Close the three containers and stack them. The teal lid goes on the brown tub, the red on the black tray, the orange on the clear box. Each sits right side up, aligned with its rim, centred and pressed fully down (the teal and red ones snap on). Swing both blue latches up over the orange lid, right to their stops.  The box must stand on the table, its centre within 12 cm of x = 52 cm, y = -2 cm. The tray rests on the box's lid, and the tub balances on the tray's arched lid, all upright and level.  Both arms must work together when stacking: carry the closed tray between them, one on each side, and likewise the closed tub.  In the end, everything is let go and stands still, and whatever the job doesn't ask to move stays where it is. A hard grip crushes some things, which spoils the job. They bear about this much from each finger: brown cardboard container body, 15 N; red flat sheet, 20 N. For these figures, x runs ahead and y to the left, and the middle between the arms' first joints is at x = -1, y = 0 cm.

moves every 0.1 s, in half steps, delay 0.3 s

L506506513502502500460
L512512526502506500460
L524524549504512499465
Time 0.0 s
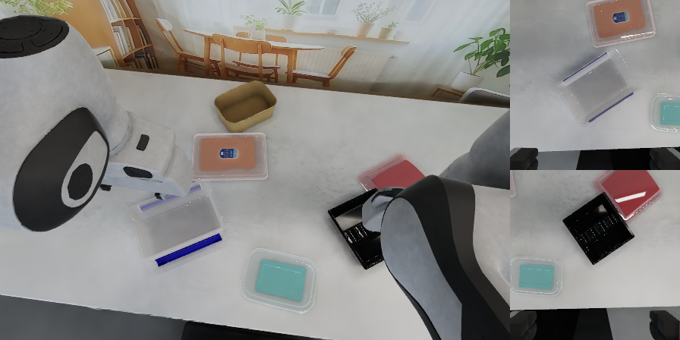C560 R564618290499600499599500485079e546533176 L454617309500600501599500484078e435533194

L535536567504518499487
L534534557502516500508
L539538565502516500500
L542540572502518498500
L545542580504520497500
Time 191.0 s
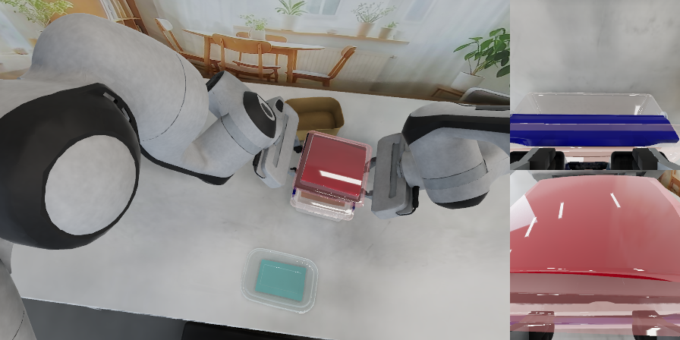C560 R566671342434573517527502596055e589549251 L528669355566574485523499597054e453553286

R512406425499496482500 L426418417502504522500
R487394407496496476500 L430406390500502528500
R471388395496498474500 L427402374501500532500
R484412411497502478500 L436428393500498526500
R483438408494506477500 L434454389500498528500
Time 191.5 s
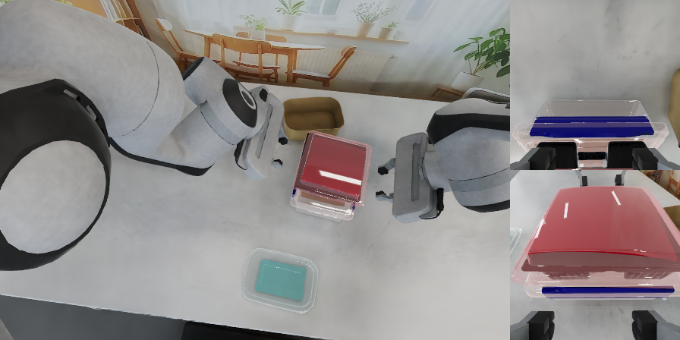C560 R572663336436575516526501597055e584543244 L519661354563577487524497597054e450546279

R484460403494508477500 L431478387501498530500
R481476404495508479500 L429494388501498530500
R474488399494506477500 L429506384503496532500
R470494400496504474500 L427512384505496534500
R468500400496504472500 L426518380506494536500
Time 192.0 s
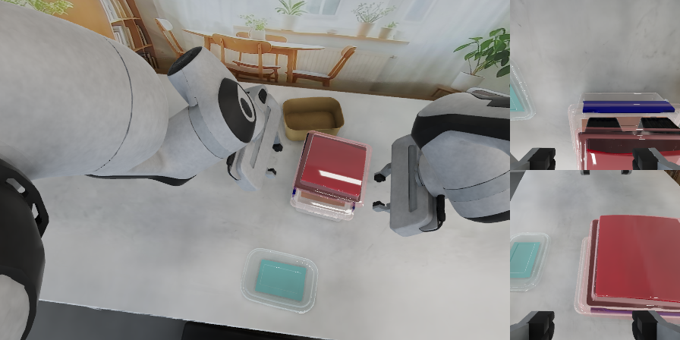C560 R564651324445583512523501597055e564531233 L514649340553584488525498597054e450534261

R470514403498504472500 L428530382507494533500
R477526406500506472500 L429540386507494533500
R480538410500506472500 L430548390507496533500
R482550416500506474500 L431560398507496531500
R485558421500506476500 L434566405507496529500
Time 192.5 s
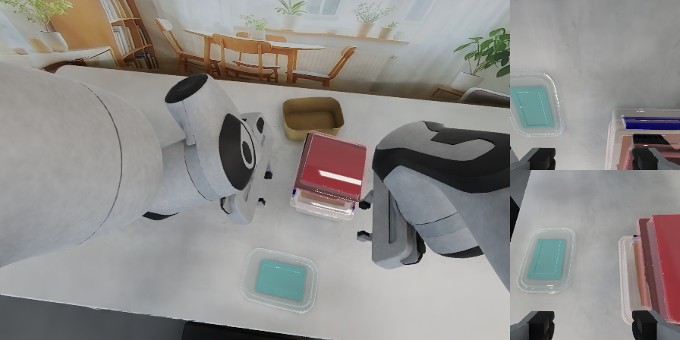C560 R554653308454588507521503598055e547528224 L507651324540591490525499597054e451530248

R489562429500506478500 L435572409506496527500
R492570436501506480500 L438578417506496525500
R493576442501506482500 L443584422504496524500
R492578451500506486500 L448588429503496522500
R493578457500504490500 L456586438503496520500
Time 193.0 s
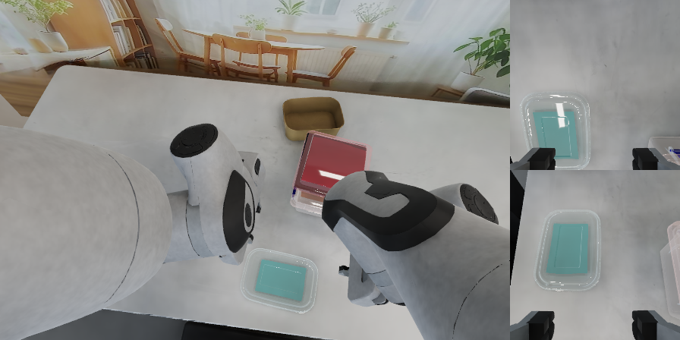C560 R546663295466594505521502598055e540528220 L501661309527596494524499597054e453529243

R497572466499504492500 L461578446501498516500
R500564472499504496500 L464568453500498514500
R505550479 L468552463500498510500
R508542487500504498500 L471544470499498508500
R511534494 L470536474499498508500
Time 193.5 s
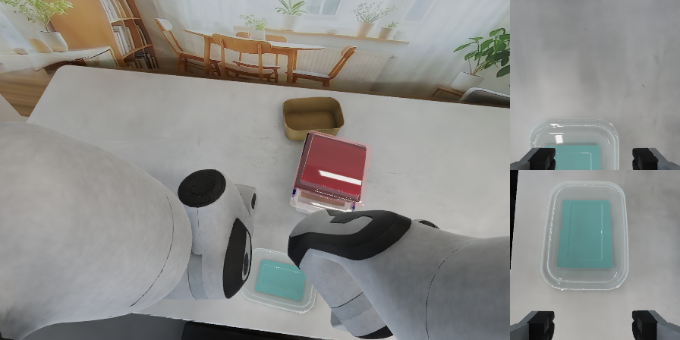C560 R542675286475597505521500598055e547529230 L497675300518598497524499597054e455531251

R512530500 L472532476501498508500
R512526502 L472530478501498508500
R515520504 L473524480499498506500
R517520503 L473522480499498506500
R519520505 L473522482
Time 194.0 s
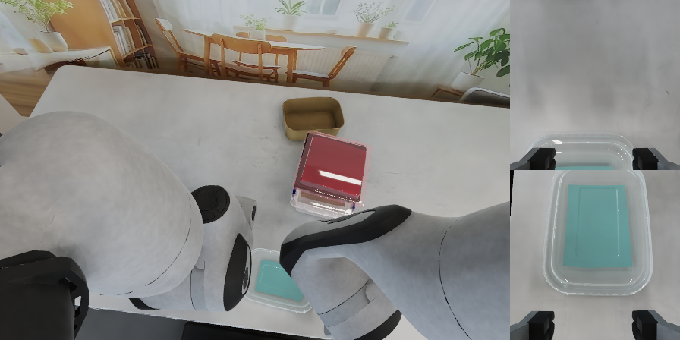C560 R541682283476597504521502598055e558533241 L496681298516599497524499597054e457534259

R521520505504504497500 L473524484
R521518505 L475520486
R521512505 L477516485
R521506505e520512513 L478510487
R521502507e513506504 L480506489
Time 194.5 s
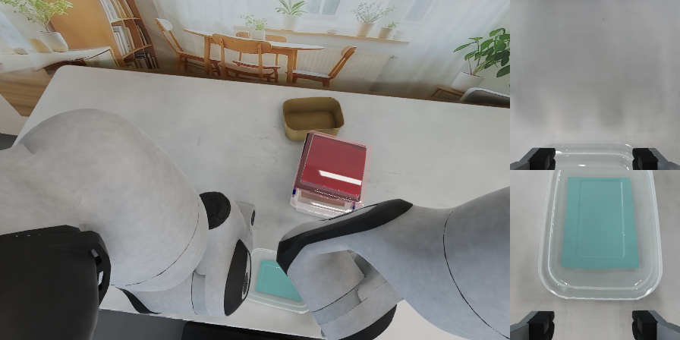C560 R540685283477597504521501598055e563536247 L495685297515599497523499597054e458536262

R523500506 L480504489
R521500507 L480504489
R519500505 L480504489
R515500504 L484504488
R511500502 L489502492
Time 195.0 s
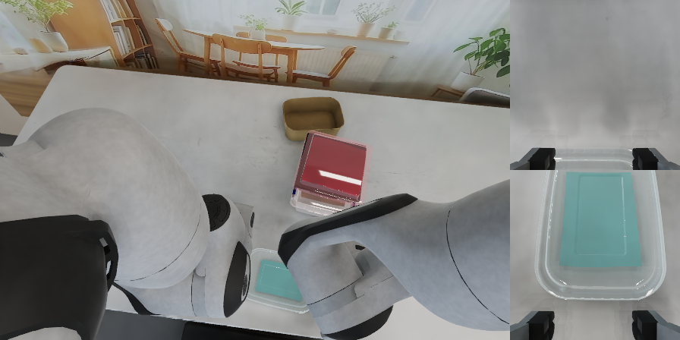C560 R540686283476597504522501598055e566538249 L495686297514599497523499597054e459537264

R506502501 L493500495
hold
hold
hold
hold
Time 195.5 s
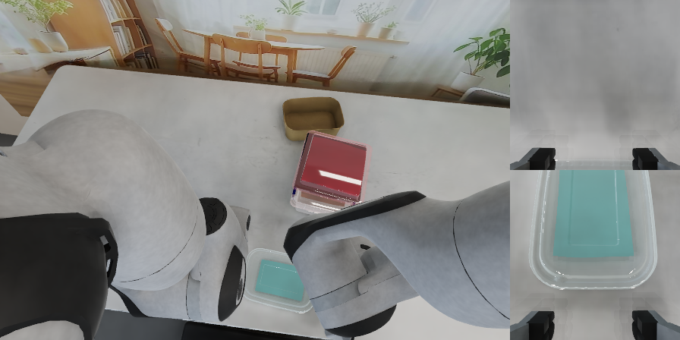C560 R543686284477597506523500597055e567538249 L492687295513599497523500597054e458537264

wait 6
Re467492499
Re439486496
R496498501e411480490
R491490508e391474477
R489484510
